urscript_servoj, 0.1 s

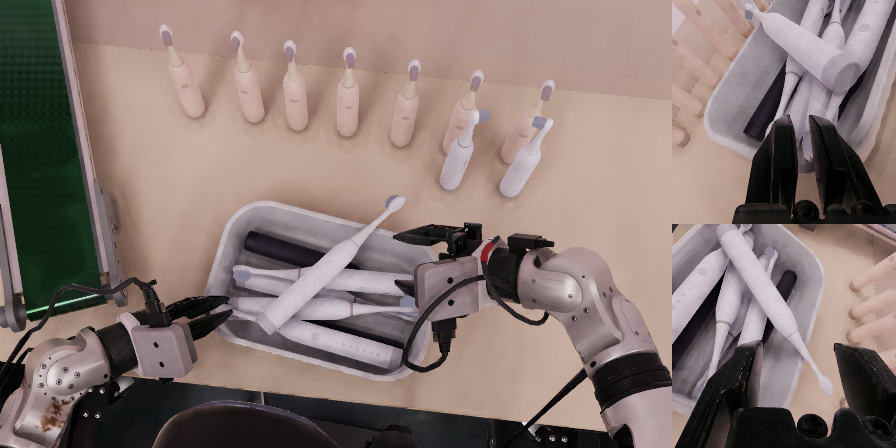R joints -50 -67 56 8 27 -29 49, 280 -71 143, 11 82 -56, 85 21 48, 41. L joints 17 37 1 -15 4 -20 -43, 212 108 78, 57 -73 -37, -79 -37 -48, 8. Camera 71 -41 972, 27 5 -96, 18 -98 0
servoj([-0.8715, -1.1667, 0.9794, 0.1464, 0.4714, -0.5063, 0.8569]) # right
rq_move(126) # right
servoj([0.2911, 0.6525, 0.0246, -0.2597, 0.0761, -0.3550, -0.7496]) # left
rq_move(229) # left

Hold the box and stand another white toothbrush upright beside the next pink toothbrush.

servoj([-0.9464, -1.0574, 0.9685, 0.1542, 0.3535, -0.4721, 0.9729]) # right
rq_move(123) # right
servoj([0.2951, 0.6565, 0.0189, -0.2446, 0.0780, -0.3507, -0.7562]) # left
rq_move(227) # left
